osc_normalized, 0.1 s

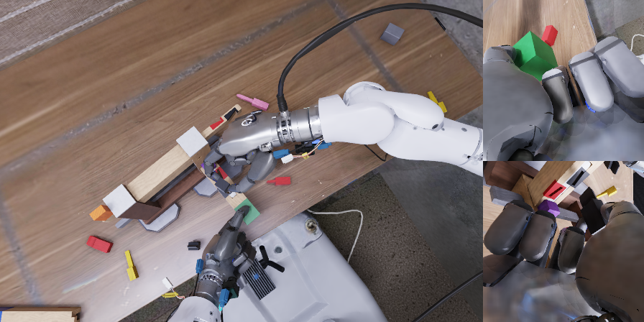R 472 -13 173, -37 67 -64, -93 -31 20, 21, tips -21 -149 233, -17 -174 233, -4 -138 138, 19 -142 130, 32 -145 124. L 408 -25 95, 28 -96 -3, -7 1 -100, 38, tips -50 144 230, -49 191 231, -18 138 131, 4 142 127, 22 144 123. Camera 386 2 768, 18 -11 -98, -54 -84 0

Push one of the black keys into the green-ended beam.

[0.004, 0.002, -0.012, 0.000, 0.000, 0.000, 1.00, 0.000, 0.000, 0.000, 0.000, 0.000, 0.000, 0.000, 0.000, 0.000, 0.000, 0.000, 0.000, 0.000, 0.000, 0.000, 0.000, 0.000, 0.000, 0.000, 0.000, 0.000, 1.00, 0.000, 0.000, 0.000, 0.000, 0.000, 0.000, 0.000, 0.000, 0.000, 0.000, 0.000, 0.000, 0.000, 0.000, 0.000]
